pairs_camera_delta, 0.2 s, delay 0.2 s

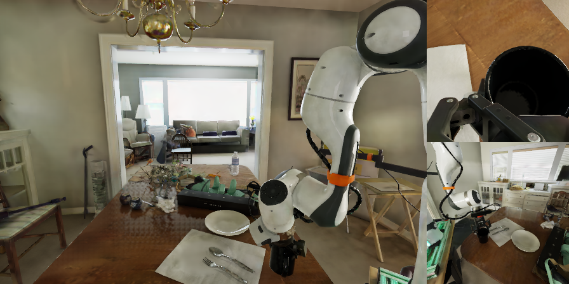R 247 381 724, 28 74 61, 84 12 -53, 83. Camera 592, 1 -98 -18

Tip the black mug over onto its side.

position x=+1 y=-14 z=-1 rotation rx=-18.0 ry=+4.6 rz=+18.1 grip=-40
